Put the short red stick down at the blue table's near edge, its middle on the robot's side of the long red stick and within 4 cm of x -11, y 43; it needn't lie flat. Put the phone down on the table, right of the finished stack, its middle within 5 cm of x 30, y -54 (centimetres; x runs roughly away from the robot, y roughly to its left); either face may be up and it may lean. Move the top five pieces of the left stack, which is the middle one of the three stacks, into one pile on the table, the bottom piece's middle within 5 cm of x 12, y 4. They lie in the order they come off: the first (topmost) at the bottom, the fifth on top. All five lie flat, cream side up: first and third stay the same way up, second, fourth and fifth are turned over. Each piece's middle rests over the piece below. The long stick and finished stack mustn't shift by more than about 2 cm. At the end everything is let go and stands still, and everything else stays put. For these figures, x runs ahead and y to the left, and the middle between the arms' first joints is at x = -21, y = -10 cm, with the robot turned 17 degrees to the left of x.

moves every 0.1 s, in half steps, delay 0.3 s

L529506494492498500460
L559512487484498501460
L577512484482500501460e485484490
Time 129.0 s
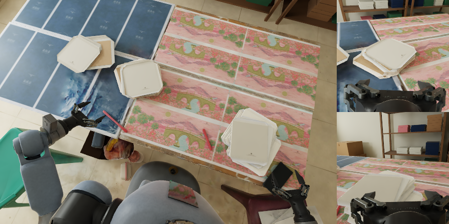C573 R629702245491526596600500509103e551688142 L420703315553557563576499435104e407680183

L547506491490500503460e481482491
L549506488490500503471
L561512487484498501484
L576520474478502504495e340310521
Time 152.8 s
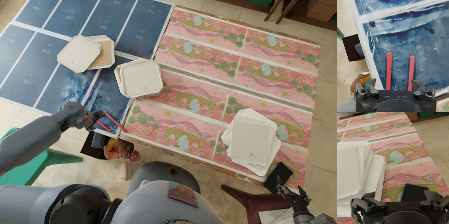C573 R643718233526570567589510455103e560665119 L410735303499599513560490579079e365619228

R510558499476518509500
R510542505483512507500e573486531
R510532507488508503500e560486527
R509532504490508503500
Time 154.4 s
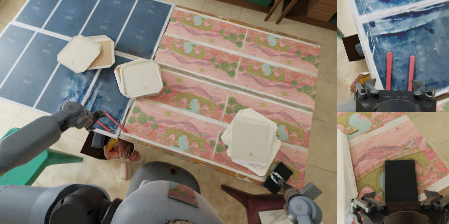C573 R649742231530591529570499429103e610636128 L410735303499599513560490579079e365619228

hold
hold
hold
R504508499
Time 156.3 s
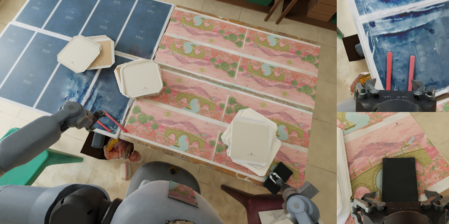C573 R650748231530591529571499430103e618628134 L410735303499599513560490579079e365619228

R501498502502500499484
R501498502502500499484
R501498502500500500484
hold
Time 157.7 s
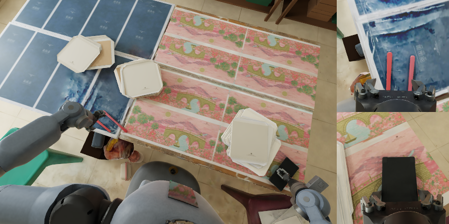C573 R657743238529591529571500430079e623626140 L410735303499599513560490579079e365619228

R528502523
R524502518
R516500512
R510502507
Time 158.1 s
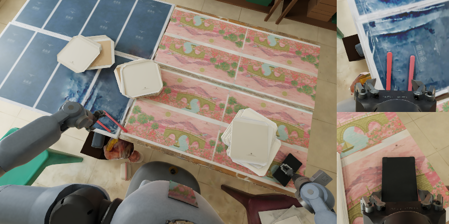C573 R663744243529591529571499430079e628622148 L410735303499599513560490579079e365619228

R506506507
R507508509
R507508509
R506508507
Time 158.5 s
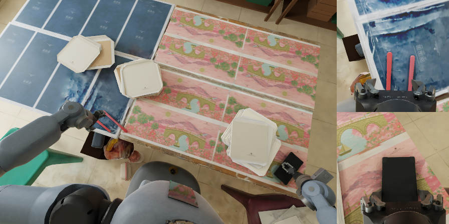C573 R665745244529591529571499430079e631619153 L410735303499599513560490579079e365619228

R506508507
R506504505
R504500501
hold
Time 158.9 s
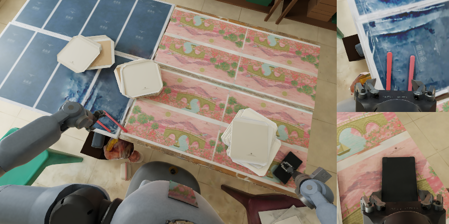C573 R666747246529591529571500430079e633616158 L410735303499599513560490579079e365619228

hold
hold
R502500499500500500525
R500500500500500500525
R500500500500500500520
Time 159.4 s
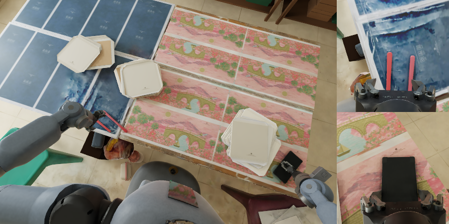C573 R666748246530591529571499430079e634614161 L410735303499599513561490579079e365619228

R500500500502500499506
hold
hold
R497498505
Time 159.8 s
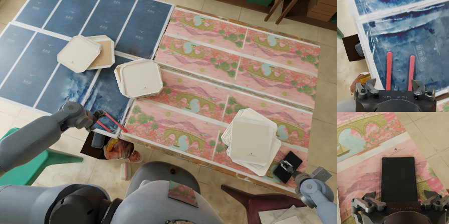C573 R666748246530591529571499430102e634614161 L410735303499599513561490579079e365619228

R497478505
R499460502
R505442503
R511432503
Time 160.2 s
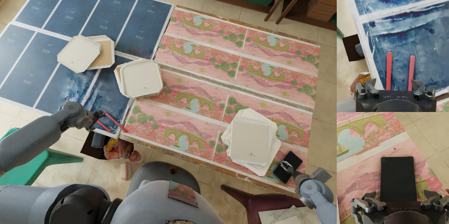C573 R667747245530591529572499430102e633616158 L410735303499599513561490579079e365619228

R517426493
R521420488
R527416484e477492465
R529414483e490460478
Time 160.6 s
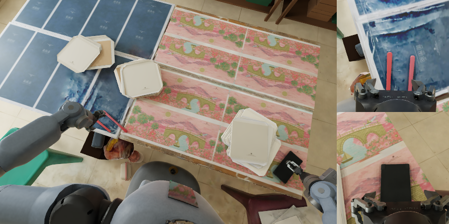C573 R668736244530591530571499430102e626624144 L410735303499599513561490579079e365619228

R516450489
R503488495
R493504498
R496502501
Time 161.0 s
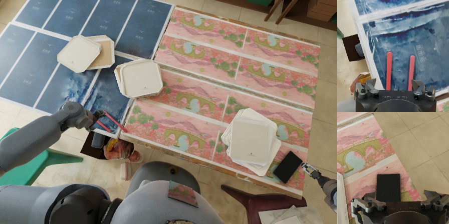C573 R674719241530590530571500430102e621623138 L410735303499599513561490579079e365619228

R496502501
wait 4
L526500518504494499506
L549500534507488496507
L564498542509488493505
L561500539509486493500
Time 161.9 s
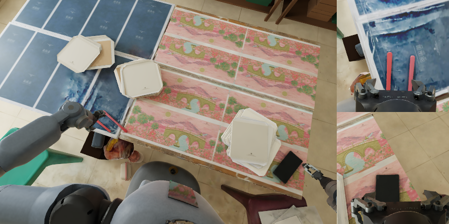C573 R674719241530591530571500430102e621622137 L411735304499599513559490580080e365619230

L562500541509488495500
L561500539509488495500
L562498541509486495500
L573496552512482492500
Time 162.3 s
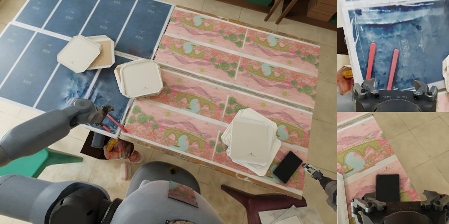C573 R674719241530591530571500430102e621622137 L423736312501598519550483585085e366618240

L597496564514482490500e532680487
L618496570515482487500e549696498
L627494572515484485500e561676518
L600490559513486488500
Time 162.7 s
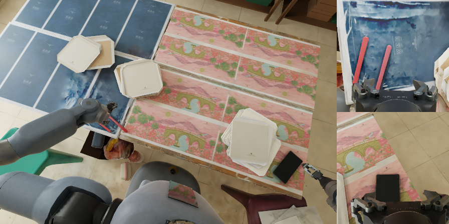C573 R674719241530591530571500430102e621622137 L428736316500597523543479588085e368627242

L558494548511484495500
L560500541509486493500
L558500544509486493500
L554502545509484493500e557566519
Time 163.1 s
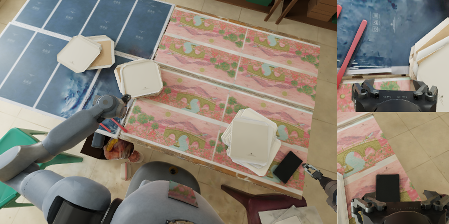C573 R674719241530591530571500430102e621622137 L448735328504594533531468590085e378656244

L552504550509484493500e563568517
L549508548509484493500
L523504531505490496500
L506508529503492497500
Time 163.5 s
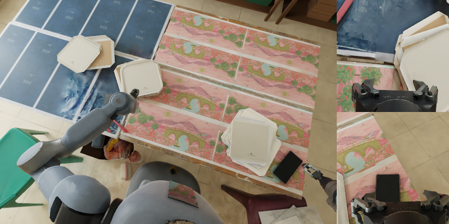C573 R674719241530591530571500430102e621622137 L460735337504592539520461590085e388668249

L495512541506490498500e535536492
L496512543506490498500e540542488
L498516528501492498500
L495510524501494498500
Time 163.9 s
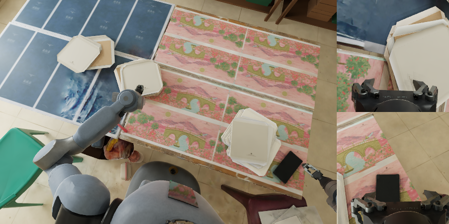C573 R674719241530591530571500430102e621622137 L465736344504590544512456589085e396675251

L496506522503494497500
L497504518e528524488
L497504511e529526485
L498510501
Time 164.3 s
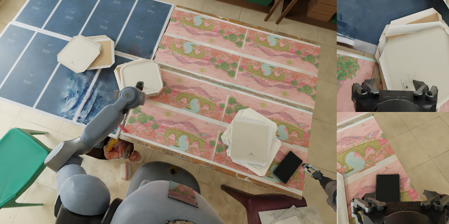C573 R674719241530591530571500430102e621622137 L465738350503589546507454588085e402681250

L494512500
L496514499
L496514499e520518482
L498512499e523522479
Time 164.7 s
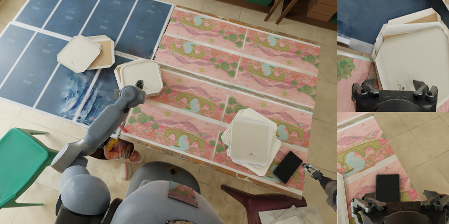C573 R674719241530591530571500430102e621622137 L465739352503588547506453588085e406685248

L498510494
L496508495
L496508495
L496508495
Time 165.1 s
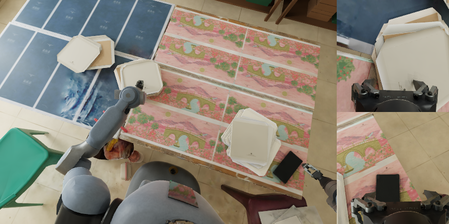C573 R674719241530591530571500430102e621622137 L465740353503588548506452588086e408687246

L496508495
L496508495
L496508495
L497508497
L498506486
L501504475
L503504468
L503504468e510514468
L503504468e515518465
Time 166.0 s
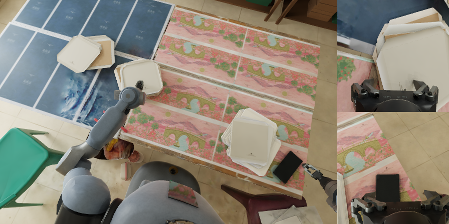C573 R674719241530591530571500430102e621622137 L465740352503588548505452588087e409688245

L507504467
L507504467
L508504469
L508504469e513514467
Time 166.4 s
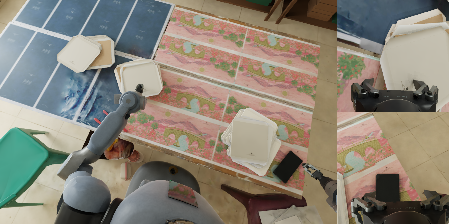C573 R674719241530591530571500430102e621622137 L465740346503588548505452588087e410690240

L508504469e519518463
L509504466
L505504467
L505494476
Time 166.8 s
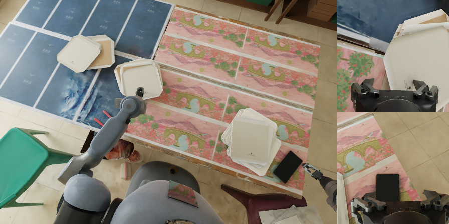C573 R674719241530591530571500430102e621622137 L466741341503588548505452588087e410691235

L504486484e516510483
L502482501518500499500e524516445
L501482512534498496500
L500486506539500497500
